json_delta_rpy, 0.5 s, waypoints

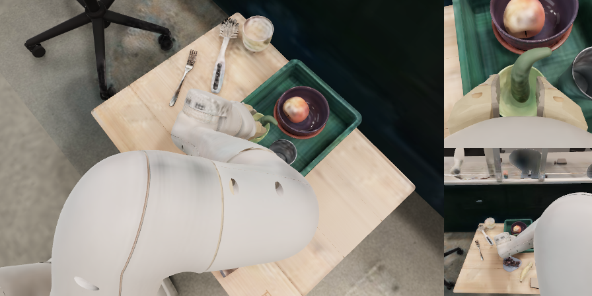R 627 26 98, 60 -9 -80, -21 -98 -5, 45. Camera 332 -173 934, 20 24 -95, 75 -66 -1

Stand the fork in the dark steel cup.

{"arm": {"position": {"x": -26.3, "y": 14.2, "z": 38.4}, "rotation": {"roll": -0.1, "pitch": 0.4, "yaw": 1.8}, "grip": 0.33}}
